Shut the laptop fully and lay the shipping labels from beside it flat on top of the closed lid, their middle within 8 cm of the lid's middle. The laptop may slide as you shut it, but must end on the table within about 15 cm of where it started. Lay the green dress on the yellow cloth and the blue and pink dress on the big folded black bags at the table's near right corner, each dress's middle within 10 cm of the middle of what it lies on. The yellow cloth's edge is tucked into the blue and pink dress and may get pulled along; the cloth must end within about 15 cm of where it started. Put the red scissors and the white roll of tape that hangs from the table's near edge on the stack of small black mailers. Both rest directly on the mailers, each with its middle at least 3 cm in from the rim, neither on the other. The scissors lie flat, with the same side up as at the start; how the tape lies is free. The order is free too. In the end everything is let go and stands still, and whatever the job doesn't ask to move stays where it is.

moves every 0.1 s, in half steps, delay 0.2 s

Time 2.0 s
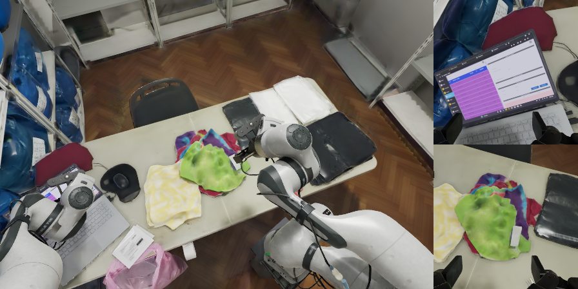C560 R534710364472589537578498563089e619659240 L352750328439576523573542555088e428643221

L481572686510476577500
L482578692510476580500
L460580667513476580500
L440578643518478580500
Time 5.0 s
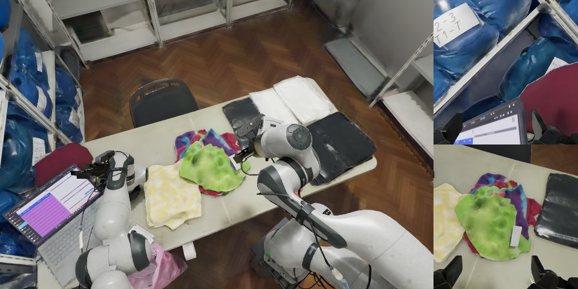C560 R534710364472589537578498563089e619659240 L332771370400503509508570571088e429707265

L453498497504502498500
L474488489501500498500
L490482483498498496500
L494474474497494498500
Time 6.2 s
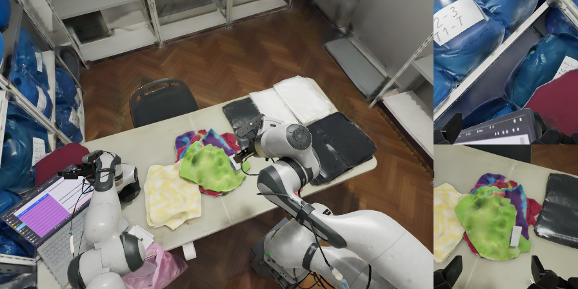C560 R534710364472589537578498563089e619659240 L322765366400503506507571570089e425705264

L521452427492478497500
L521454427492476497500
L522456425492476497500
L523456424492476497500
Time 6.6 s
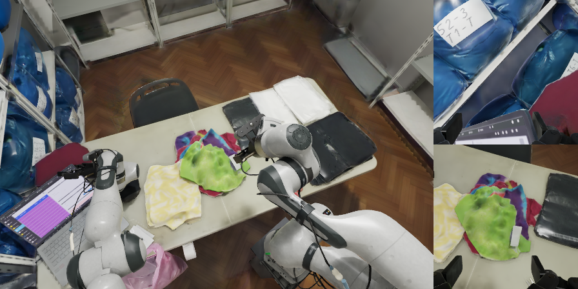C560 R534710364472589537578498563089e619659240 L325761363400502501502572569089e427700264

L526458423492478497500
L528460424491476496500
L528472446492480497500
L526486469495484497500
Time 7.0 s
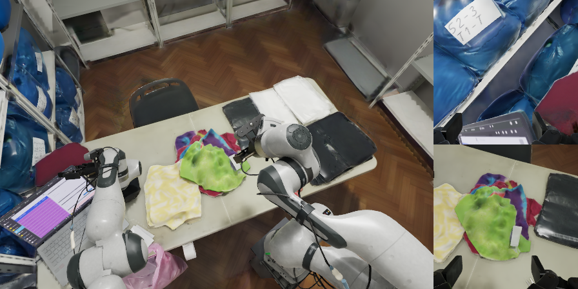C560 R534710364472589537578498563089e619659240 L329757360400502495499574568089e429697264

L525500495497490498500
L531510519498492496500
L556512529501494496500
L577516533
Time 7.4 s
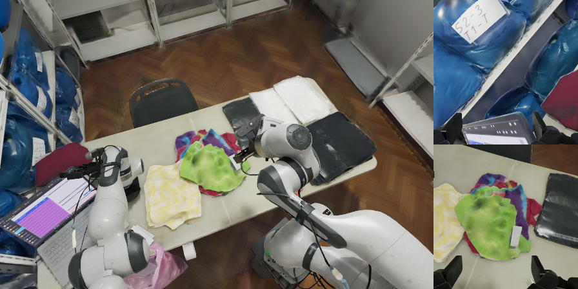C560 R534710364472589537578498563089e619659240 L332754358400502491495575566089e431696264

L571504524488508482500
L557488515475520466500
L529466500459534447500
L510444485448544430500
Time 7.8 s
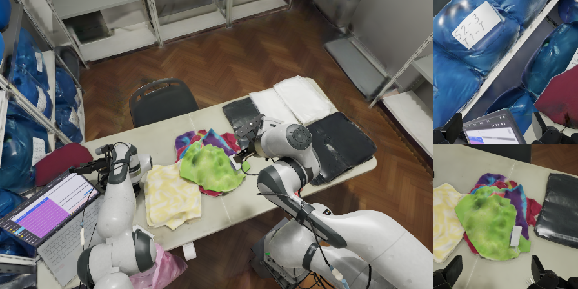C560 R534710364472589537578498563089e619659240 L342755365400503493498578563089e434696265

L495438462441552420500
L493442444440556417500
L482468417441562420500
L477496404446564426500
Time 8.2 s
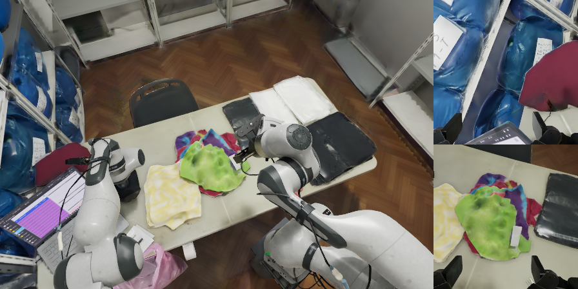C560 R534710364472589537578498563089e619659240 L341748369406532509533586538089e429678257

L489514417463550445500
L489530422466548450500
L505530443476538461500
L500532444472540459500
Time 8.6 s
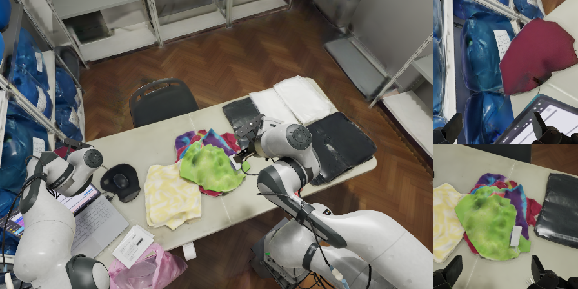C560 R534710364472589537578498563089e619659240 L332744358426565519566575502089e418662241

L498520450478536465500
L484518445475540459500
L484512453481536465500
L471518446475542459500
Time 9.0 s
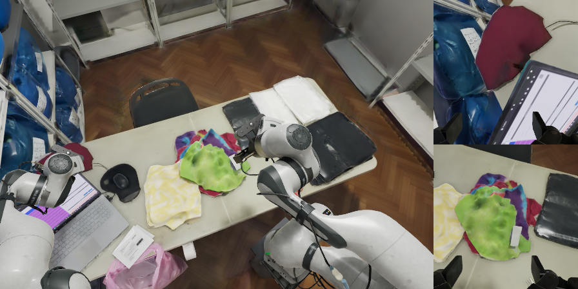C560 R534710364472589537578498563089e619659240 L328749350444580520577560478089e411661234

L477518460479534464500
L465522456473542455500
L452528450467550446500
L452524460472546449500
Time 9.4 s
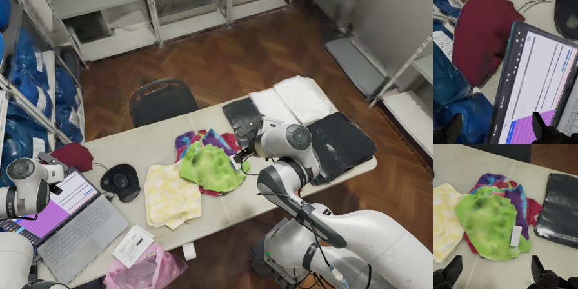C560 R534710364472589537578498563089e619659240 L322751340463591517580541456089e404663228

L455522477482538456500
L476518500492524470500
L494514515499514480500
L507506525504506488500
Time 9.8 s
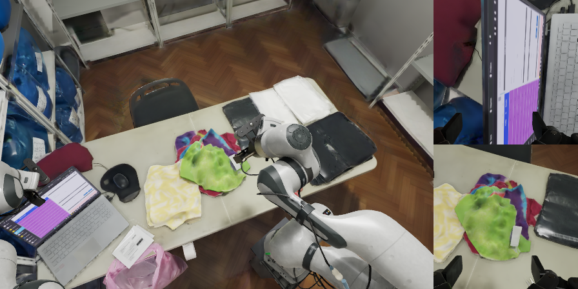C560 R534710364472589537578498563089e619659240 L315753331484598507575517436089e396672229

L513496524503502492500
L512490518502500494500
L511490512502500494500
L508492510
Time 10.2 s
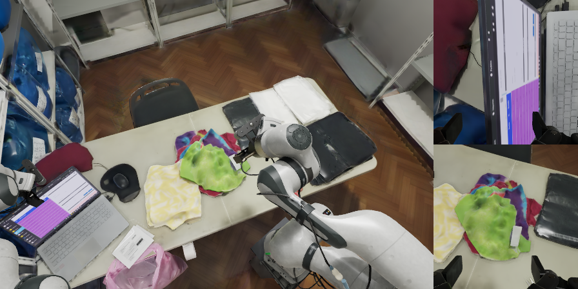C560 R534710364472589537578498563089e619659240 L313756331490599506572511432089e394680232

L504498505
hold
L500504500
hold
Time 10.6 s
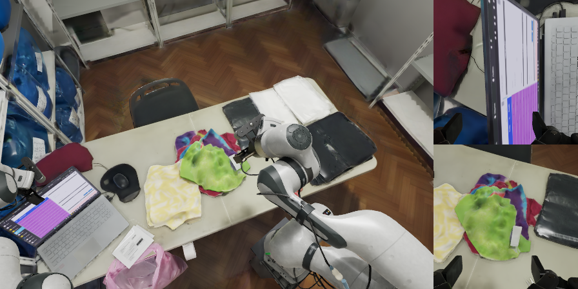C560 R534710364472589537578498563089e619659240 L314754333493599507572510432089e394681234

hold
hold
hold
hold
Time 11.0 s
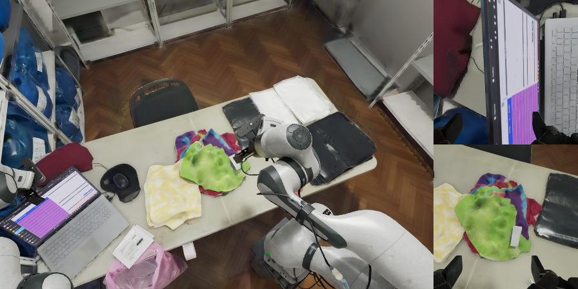C560 R534710364472589537578498563089e619659240 L314755333493600507572510432089e394682234

hold
L503508495
L505516493
L510540485498498499500
L515564479
L523570467498496499500
L532566457498494499500
L547530443493494495500
L561494430488494492500
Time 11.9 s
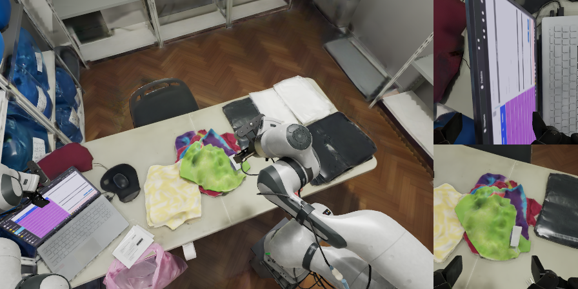C560 R534710364472589537578498563089e619659240 L316763332495600506572508431089e393682232

L569462424485494490500
L578450415482494487500
L591454403482494490500
L600460394486494495500
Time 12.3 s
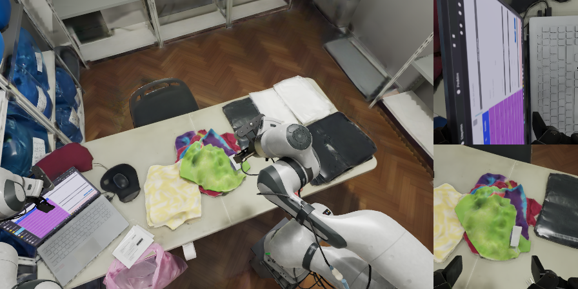C560 R534710364472589537578498563089e619659240 L322765327500600504572503431089e393677228

L615478380490494500500
L626492366495494504500
L634520355493494507500
L640544344486494510500
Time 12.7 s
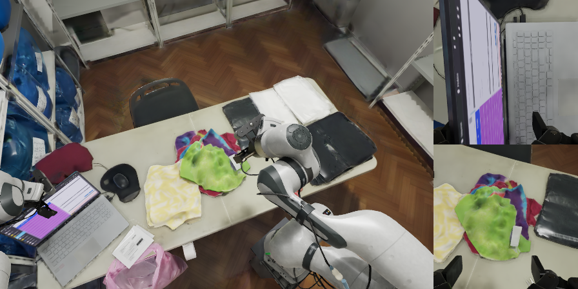C560 R534710364472589537578498563089e619659240 L331759319503600502572499431089e397665222

L634574335473494518500
L623594332464494524500
L610616340457494531500
L597628353454494539500
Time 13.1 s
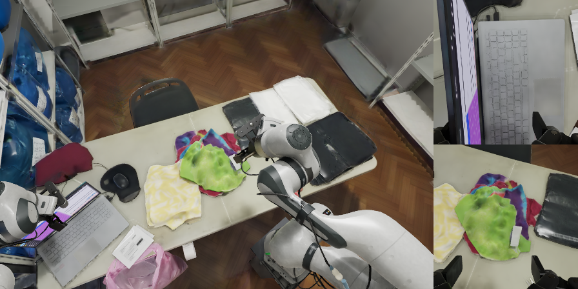C560 R534710364472589537578498563089e619659240 L345762306498600499572500431089e406651213

L579638375454494541500
L566644397457494541500
L546638423466496532500
L530636443475496522500
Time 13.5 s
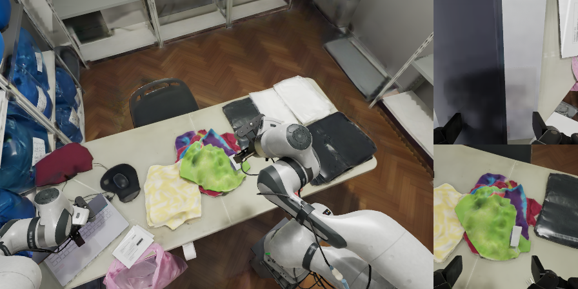C560 R534710364472589537578498563089e619659240 L357778291481595477573498432089e413648216

L514616459486496513500
L504596469493496507500
L499570477
L496554485
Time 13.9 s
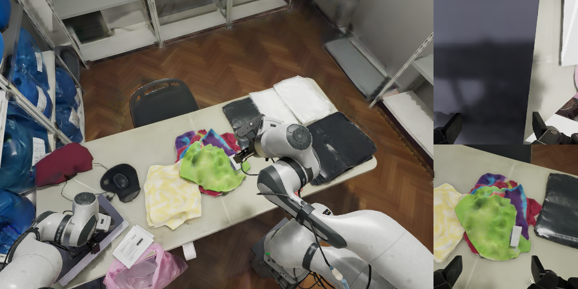C560 R534710364472589537578498563089e619659240 L363795284471589465574498432089e411653225

L497544491
L497540493
L499536494
L499534494
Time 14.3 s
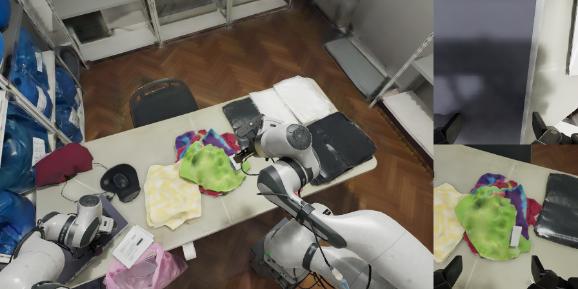C560 R534710364472589537578498563089e619659240 L362801283470588463574497433089e409657227

L499528494
L499524494
L499524494
L499524494
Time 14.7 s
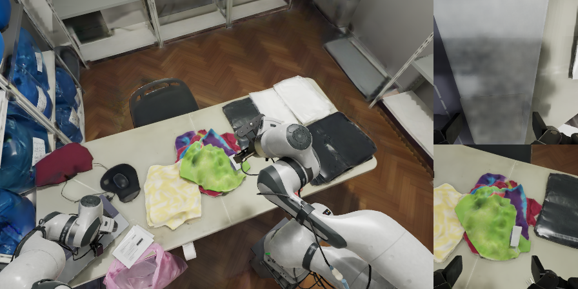C560 R534710364472589537578498563089e619659240 L362802283470588463574497433089e408658228

L499524494
L502524494
L503524492
L503524492
L503524492
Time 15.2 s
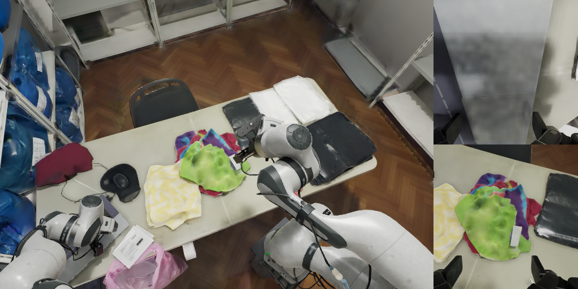C560 R534710364472589537578498563089e619659240 L362802283469587463575498434089e408658228

L503524492
L503524492
L503524492
L503524492
L506510495
L508498496
L525468503504498498500
L540440508504496498500
L563436514513468502500
L577436515521442505500
L594446509525420510500
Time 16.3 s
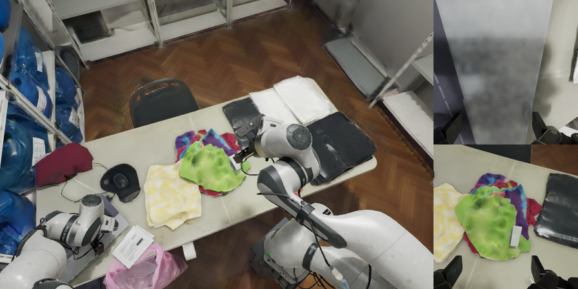C560 R534710364472589537578498563089e619659240 L363801285470588464576499435089e409657228

L604460504526408511500
L613470502529402510500
L616476505531400512500
L616478505531398512500
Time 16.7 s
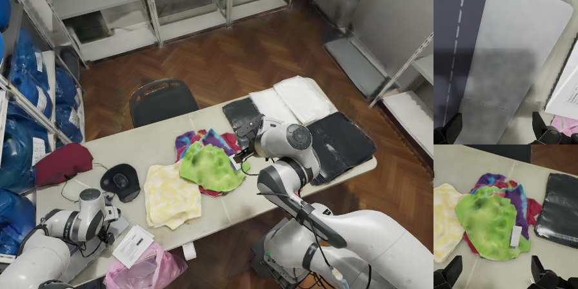C560 R534710364472589537578498563089e619659240 L375797290481592466595509469089e413654228

L616476505531398512500
L614476504531398512500
L614474504533398513500
L607476501531398514500
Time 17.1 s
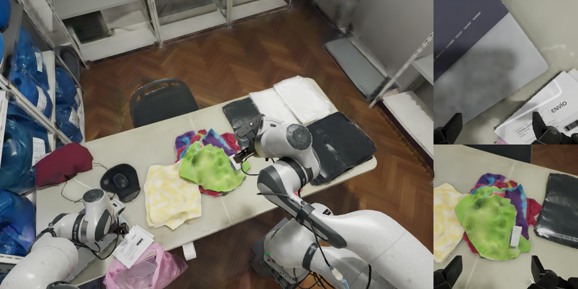C560 R534710364472589537578498563089e619659240 L390797294492596474597514522089e418651227

L600476496530398513500
L582496491524418511500
L567512488518436510500
L543530484513460506500
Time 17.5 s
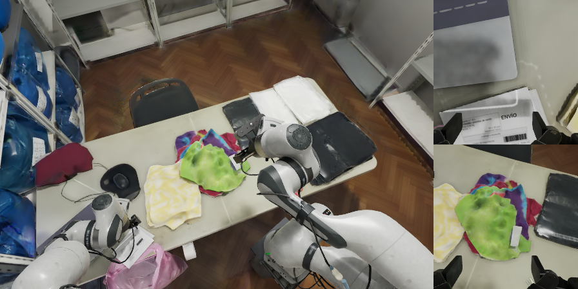C560 R534710364472589537578498563089e619659240 L405798299496599487573511567089e423648227

L523542484507478505500
L510540485505488503500
L504536491503494502500
L505524493
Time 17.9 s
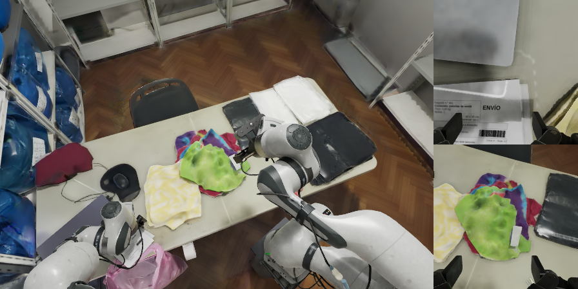C560 R534710364472589537578498563089e619659240 L412803298496600492558509581089e426648229

L505514496
L504504501
L504498501
L504498501
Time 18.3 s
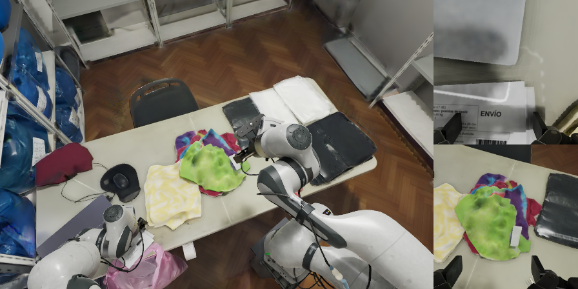C560 R534710364472589537578498563089e619659240 L412808297496600492557509582089e424650232

L506498499
L504498498
L506498499
L504498498
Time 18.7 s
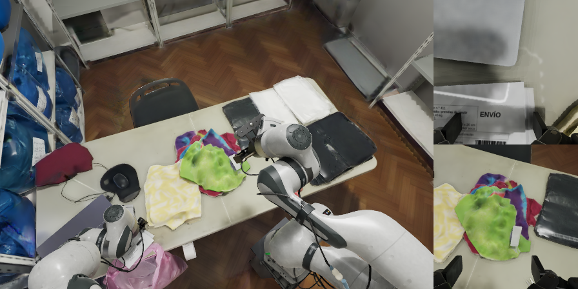C560 R534710364472589537578498563089e619659240 L412808297496600493556509582089e425650232

L504498498
L503498495
L503498495
L503498495
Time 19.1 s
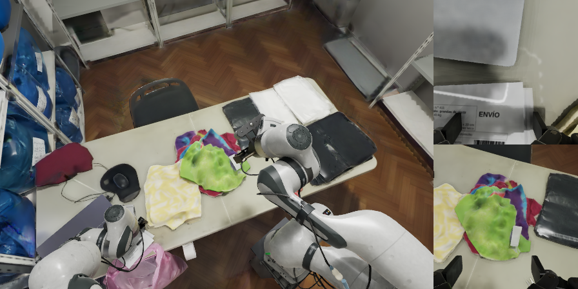C560 R534710364472589537578498563089e619659240 L412808297495600493556509582089e425650232

L503498495
L503498495
L502498494
L502498494
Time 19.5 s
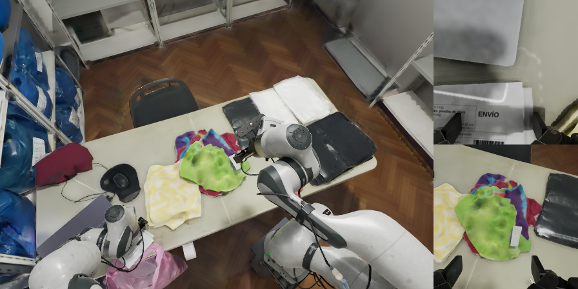C560 R534710364472589537578498563089e619659240 L412808297495600493556508583089e425650232

L500498493
L498496492
L493496483
L487496476
L480496469
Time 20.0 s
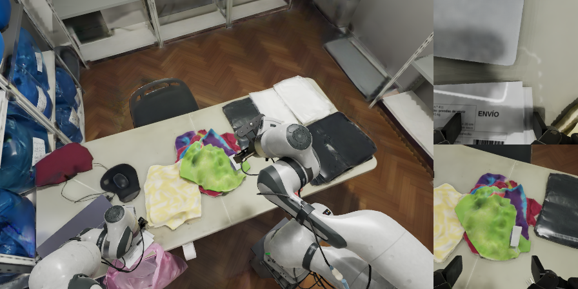C560 R534710364472589537578498563089e619659240 L412808297495600494556508583089e425650232

L472496463
L467496460
L464496458
L462496457
